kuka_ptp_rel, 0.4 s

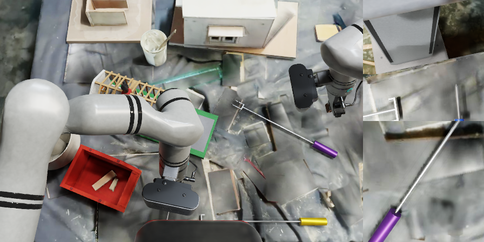R joints 68 70 -150 -55 -95 -80 -249, 418 -373 69, 4 -29 -95, 100 9 1, 8. L joints 80 91 -14 76 57 70 -60, 188 33 56, -31 6 -95, 21 98 0, 10. Camera 108 2 853, 32 1 -95, 0 -100 -1

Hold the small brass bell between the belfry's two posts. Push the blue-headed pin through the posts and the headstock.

R: PTP_REL {A1 -3.76, A2 -5.43, A3 6.49, A4 -5.86, A5 7.52, A6 1.40, A7 0.73}
R: GRIP(0.0)
L: PTP_REL {A1 2.16, A2 -0.97, A3 -1.44, A4 -6.46, A5 -6.99, A6 6.95, A7 -0.59}
L: GRIP(0.0)
